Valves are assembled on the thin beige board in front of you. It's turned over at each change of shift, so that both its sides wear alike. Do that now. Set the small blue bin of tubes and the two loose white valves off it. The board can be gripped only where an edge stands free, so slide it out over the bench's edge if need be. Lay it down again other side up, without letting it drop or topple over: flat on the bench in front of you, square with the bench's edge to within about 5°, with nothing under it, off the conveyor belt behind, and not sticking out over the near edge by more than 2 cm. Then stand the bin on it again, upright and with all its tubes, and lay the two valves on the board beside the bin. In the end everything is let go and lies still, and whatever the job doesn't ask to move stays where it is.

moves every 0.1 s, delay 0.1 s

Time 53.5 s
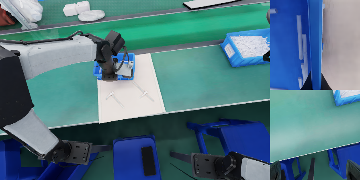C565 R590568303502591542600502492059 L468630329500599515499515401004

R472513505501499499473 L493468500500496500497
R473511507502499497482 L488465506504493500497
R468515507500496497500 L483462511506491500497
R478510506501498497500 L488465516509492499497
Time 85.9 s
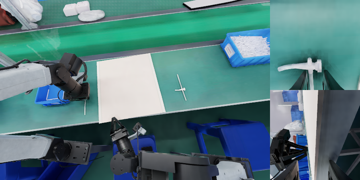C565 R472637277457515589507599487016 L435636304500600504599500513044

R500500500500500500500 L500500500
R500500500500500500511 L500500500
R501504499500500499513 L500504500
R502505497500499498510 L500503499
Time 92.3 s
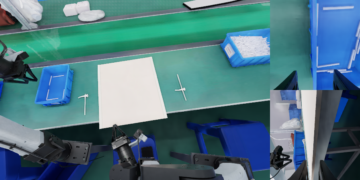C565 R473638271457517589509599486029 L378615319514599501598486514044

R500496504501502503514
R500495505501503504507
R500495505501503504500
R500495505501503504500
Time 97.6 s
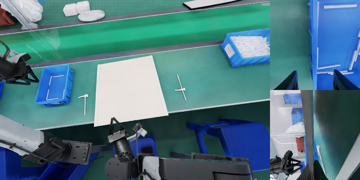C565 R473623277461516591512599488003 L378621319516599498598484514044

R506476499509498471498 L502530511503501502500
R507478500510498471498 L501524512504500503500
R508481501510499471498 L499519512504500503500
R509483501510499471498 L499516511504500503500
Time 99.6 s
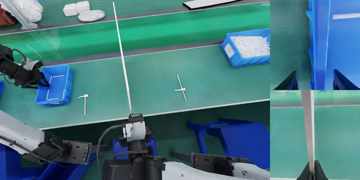C565 R495610277484535592598497518003 L380633321515599499598486513044

R522483508509501475498 L499498502
R521483508509501475498 L499498502
R521485508509501475498 L499498502
R520486508509501476498 L500498501
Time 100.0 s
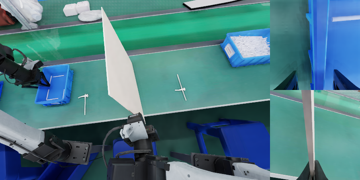C565 R501610278492536593592467521003 L380633321514599500598486513044

R519487508509501476498 L500498501
R518487507509501477498 L500498501
R517489507509500476498 L500498501
R516490507509500476498 L499498502
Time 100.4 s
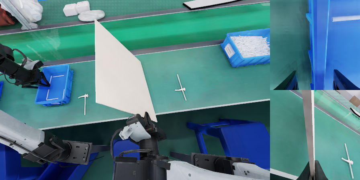C565 R507610278499535594578442522003 L380633321514599500598486513044

R515492507509500476498 L500498501
R514494507509500476498 L500498501
R513497507510499475498 L500498501
R511500507510499474498 L500498501
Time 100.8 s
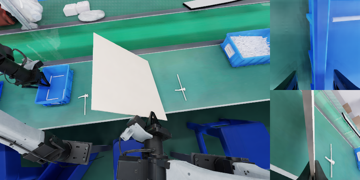C565 R512610279505533594559423524003 L380633321514599500598486513044

R510503507510499474498 L500498501
R510506507510498474498 L500498501
R508509507510498474498 L500498501
R507513506509498474498 L499498501
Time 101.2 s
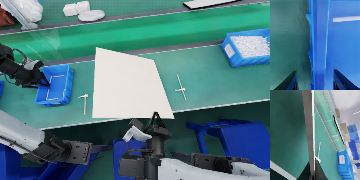C565 R515614280511528595535409523003 L380633321514599500598486513044

R506517506509498476498 L499498501
R504516505508498481498 L499498501
R501513505506498487498 L499498501
R501512504505499491498 L499498501
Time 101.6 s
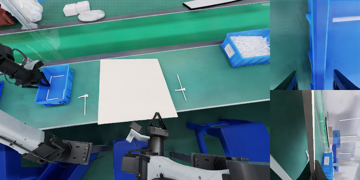C565 R517619280514521597510402519003 L380633321514599500598486513044

R500509504504499495498 L499498501
R500510503504500496498 L500498501
R500510503504500497498 L500498501
R500512503504500497498 L500498501
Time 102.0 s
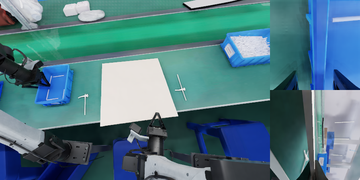C565 R517621281514518597501402518003 L380633321514599500598486513044

R500512503503500497498 L499498501
R499511503 L499498501
R499509503 L500498501
R500508502 L500498501
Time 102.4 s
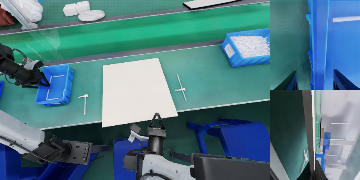C565 R517623281514516598498401516003 L380633321514599500598486513044

R500507502 L500498501
R500507502 L499498501
R500507502 L499498501
R500507502 L499498501
R500507501 L500498501
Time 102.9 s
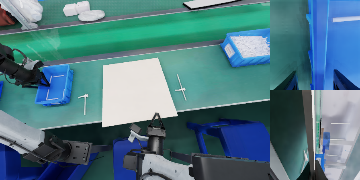C565 R517623281514515598498401516003 L380633321514599500598486513044

R500507501 L500498501
R500507501 L500498501
R500506502 L500498501
R500506501 L499498501
R501505501 L499498501
R501505501 L500498501
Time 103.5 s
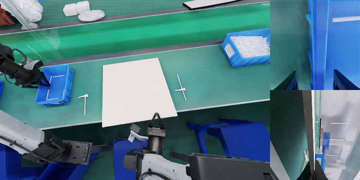C565 R517624281514515598498401515003 L380633321514599500598486513044

R501505501 L500498501
R501505501 L500498501
R501505501 L499498501
R501505501 L499498501
R501505501 L500498501
R501504501 L500498501
R501505501 L499498501
R501505501
R501505501
R501505501
R501505501
R501505501
R501506501500500499540 L500499501500500500460
R501507502500500499540 L500499500500500500460
R501507502500500499540 L500499500500500500477
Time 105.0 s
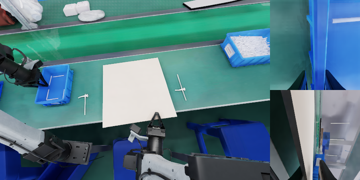C565 R517624281514515598498401515041 L380632321514599501598486513004

R502507502500501499540 L500500499
R504507502500501499540
R504507502500500498531
R503506502500500499514
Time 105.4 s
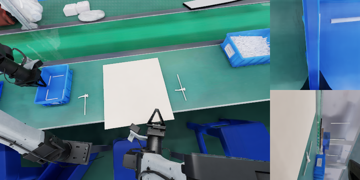C565 R517626282514515598498401516093 L380632321514599501598486513004

R503506501501500499506
R503506501
R503506501
R503504497
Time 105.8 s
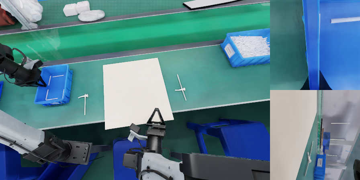C565 R517627282514515598497401516098 L380632321514599501598486513004

R504503492
R503501483
R503500476
R499498472498502502500
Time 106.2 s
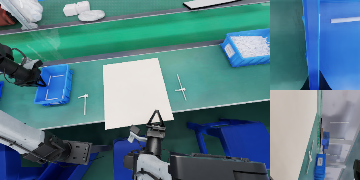C565 R515628278513514598498401514098 L380632321514599501598486513004

R499495472495506503500
R499495480491512507500
R501497486488516509500
R504500491485519510500
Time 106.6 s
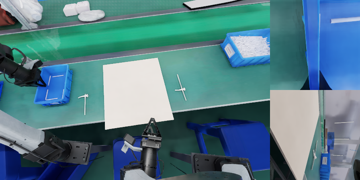C565 R510626271516521597508402520098 L379632321514599501598486513004

R504500492483519511500
R501498493482519513500
R499496493482519514500
R497496493482519514500
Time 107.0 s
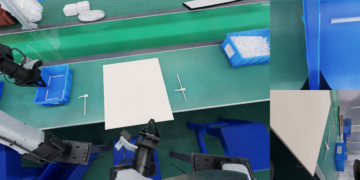C565 R508626270527538588526409531098 L380632321514599501598486514004

R497498492481518514500
R497498491481518514500
R496497490481518515500
R494497489481517515500
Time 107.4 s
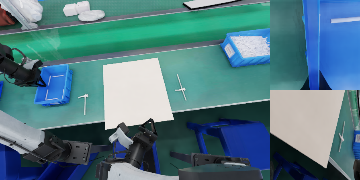C565 R505626269534556576545420539098 L380632321514599501598486514004

R494497489482518516500
R494496489482518516500
R492496488482518517500
R491496488481518517500
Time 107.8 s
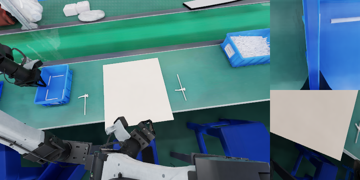C565 R502627267536572560563434542098 L380632321514599501598486514004

R490496487481518518500
R488498488481518518500
R486499488482518519500
R484502488482518520500
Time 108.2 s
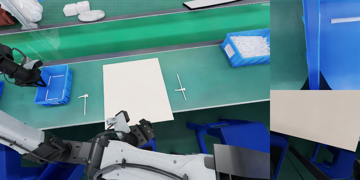C565 R500627266533585541578450539098 L380632321514599501598486514004

R483504488482518521500
R484505489482518522500
R485507490482518522500
R489509491482517521500
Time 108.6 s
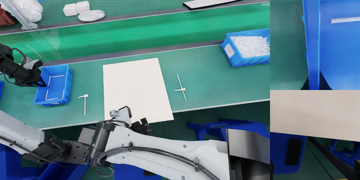C565 R497629265523595523591470530098 L380632321514599501598486514004

R490511491482517521500
R490513492483516520500
R488514493484515520500
R487520495488511516500
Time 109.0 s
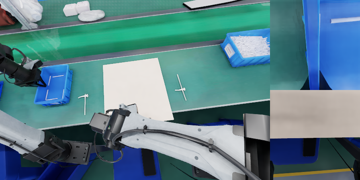C565 R498634265513599507597485518098 L380632321514599501598486514004

R487526496492506512500
R486519500495503509500
R488513504497501507500
R491509510497501504500
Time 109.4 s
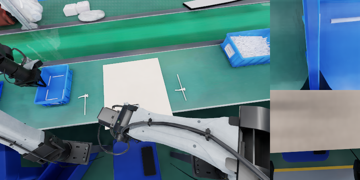C565 R496639265504600501599496512098 L380632321514599501598486514004

R493507515497501503500
R493505517497500502500
R492503516498499503500
R493502513498498502500
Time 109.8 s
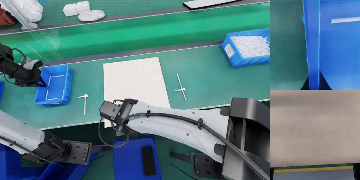C565 R495640271502600500600498509098 L380632321514599501598486514004

R495503509498498501500
R495504508
R496504508
R497504508
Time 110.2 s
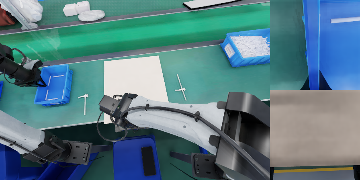C565 R494640273502600499599498510098 L380632321514599501598486514004

R496503509
R496503508
R496503506
R497504503
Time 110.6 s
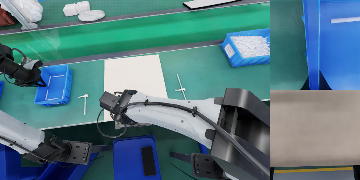C565 R494640276502600499599498510098 L380632321514599501598486514004

R497504502
R497504501
R497504501
R497504501
R497504501
R497504501
R496503501
R496502501
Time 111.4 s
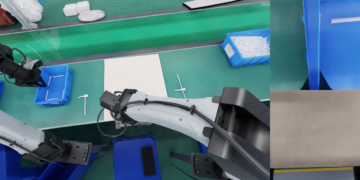C565 R494641276503600498599497511098 L380632321514599501598486514004

R496500501
R496499501
R496500501
R496500501
R496500501
R496499501
R496500501
R497499501
R497500500
R498500500
R498500500
R498499500
R498500500
R498500500
R498499500
R498499497 L500486500
R499500493 L501472500
R499482488 L518461501
R501465485 L535453502
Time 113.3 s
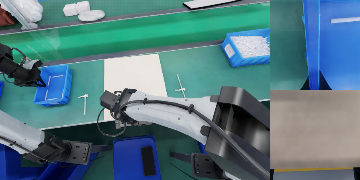C565 R494641276503600498599497511098 L380630321514599499598486513004

R502451487 L548461500
R502439492501501503500 L551474497
R504436497501501503500 L548488493498497497497
R507453496 L534496493497496496497
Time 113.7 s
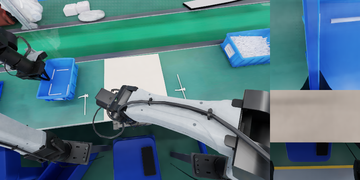C565 R493628275500600499599500512098 L396621323512599500599488508004

R520468503 L532495496499495497497
R532477510 L536493498501495498497
R539477519 L544492499502496498497
R531480512 L534491502503497498497
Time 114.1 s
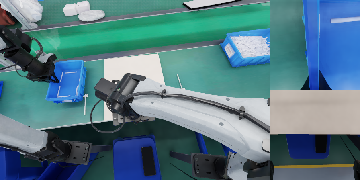C565 R498621280501600499600499510098 L407622321512599497599488509004

R531486510 L532492504503495498497
R533493511 L533493504503494498497
R538495516 L540493503503495498497
R531494514 L534493502503496498497
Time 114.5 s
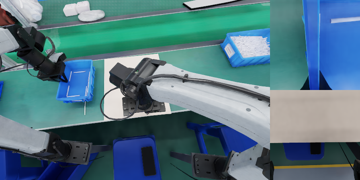C565 R508619286502600498600498509098 L418622321512599497599489509004

R529492514 L533492503503495498497
R530492514500497501500 L534493503503495498497
R534493518500497501500 L540493503503495498497
R528493514 L533493503503496498497
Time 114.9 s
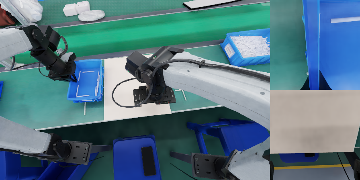C565 R517619294502600497600499509098 L429622321511599497599489509004

R529494513500497501500 L532493503502495498497
R529493513501496501500 L534493503502495498497
R533493517501496501500 L540493504502495498497
R527493513501497501500 L533493505503496498497
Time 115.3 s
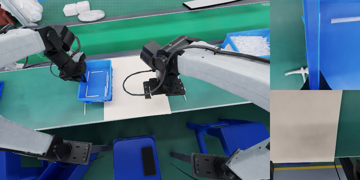C565 R526619301502600497600499509098 L440622320511599497599489509004

R527493514501497501500 L532493507503495498497
R527493516501497501500 L532494509503495498497
R531493521501497501500 L538494510503495498497
R525493517501498501500 L531495510503496498497
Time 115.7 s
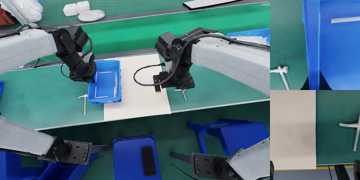C565 R535619307501600497600499509098 L449621319511599498599489509004

R524494518501497501500 L525502510502496498497
R524498518500496501500 L521507510502495498497
R525500519499496500500 L520510511502496498497
R523501517 L519508510502497498497
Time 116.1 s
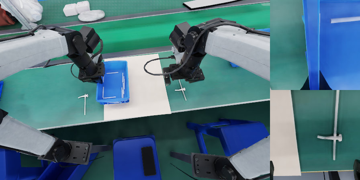C565 R544618314500600499600500509098 L457623319511599497599489510004

R516505511499497500500 L514510509502497498497
R511508507499497500500 L509511508502497498497
R507510505499497500500 L506512507502497499497
R506511505 L504513505
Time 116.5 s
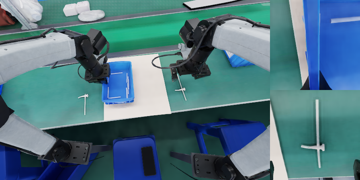C565 R550620319501600497599500510098 L461626320512599499599488510004

R506509505 L503511505
R504507504 L502509505
R501505501 L502509504
R499504499 L502510504
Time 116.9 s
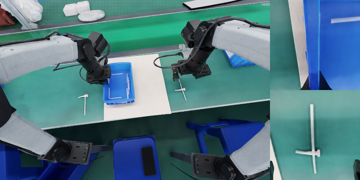C565 R552622321500600497599500511098 L461629320512599500599488511004

R499503498 L502511503
R499502497 L502511503
R499502497 L502508503
R499502497 L501506503
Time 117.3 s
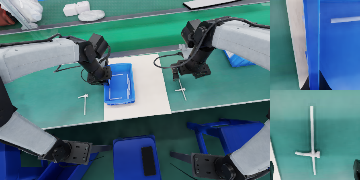C565 R552622321500600498599500511098 L461631320513599500599487511004

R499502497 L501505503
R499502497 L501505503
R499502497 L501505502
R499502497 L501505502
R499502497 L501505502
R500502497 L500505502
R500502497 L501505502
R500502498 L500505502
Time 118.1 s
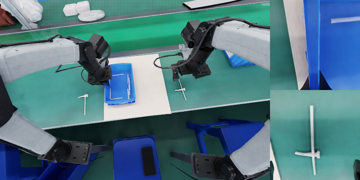C565 R552622320500600497599500511098 L462631320513599500598487512004

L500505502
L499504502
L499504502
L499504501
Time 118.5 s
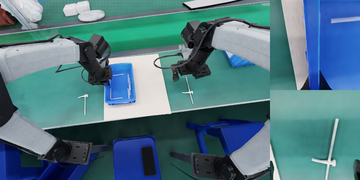C565 R552623320500600497599500511098 L462631321514599500598486512004

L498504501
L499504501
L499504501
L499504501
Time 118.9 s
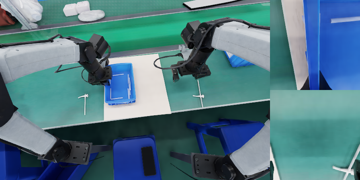C565 R553623320501600497599500511098 L462631321514599500598486512004

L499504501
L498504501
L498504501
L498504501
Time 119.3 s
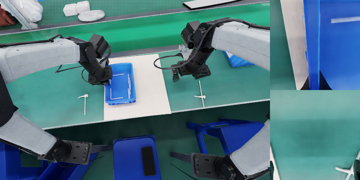C565 R553623320501600497599500511098 L462631321514599500598486512004

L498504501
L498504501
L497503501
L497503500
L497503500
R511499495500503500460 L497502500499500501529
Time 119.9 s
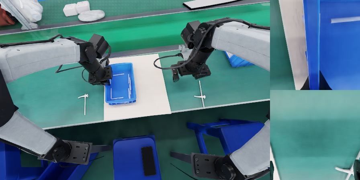C565 R553623320501600497599500511098 L462631321515599500598485512004

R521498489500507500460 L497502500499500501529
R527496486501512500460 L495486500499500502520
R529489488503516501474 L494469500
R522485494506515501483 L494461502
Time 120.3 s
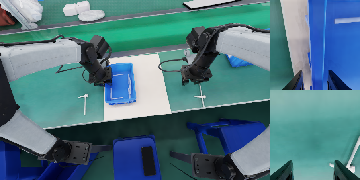C565 R560625315501600493600499502037 L462632321512599499599488512032

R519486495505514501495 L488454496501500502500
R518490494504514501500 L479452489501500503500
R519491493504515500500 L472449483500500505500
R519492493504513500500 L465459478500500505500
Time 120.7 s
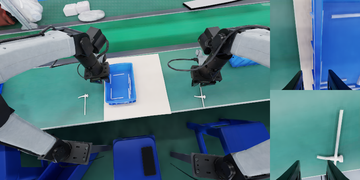C565 R567624312500600494599499487033 L458621320510600499599490514032

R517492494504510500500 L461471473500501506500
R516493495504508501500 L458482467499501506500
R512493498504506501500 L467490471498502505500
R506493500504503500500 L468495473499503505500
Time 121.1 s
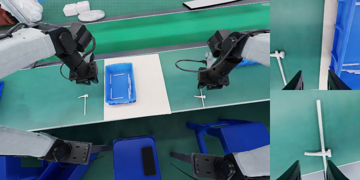C565 R572625309500600495598499479033 L449616314505600500599495516032

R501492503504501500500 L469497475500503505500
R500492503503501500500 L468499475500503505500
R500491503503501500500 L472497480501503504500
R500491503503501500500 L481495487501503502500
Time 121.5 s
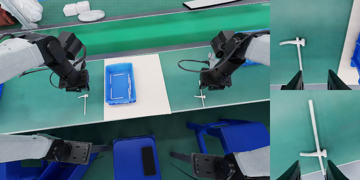C565 R573625309500600495597499477033 L439617306500600498599501516032

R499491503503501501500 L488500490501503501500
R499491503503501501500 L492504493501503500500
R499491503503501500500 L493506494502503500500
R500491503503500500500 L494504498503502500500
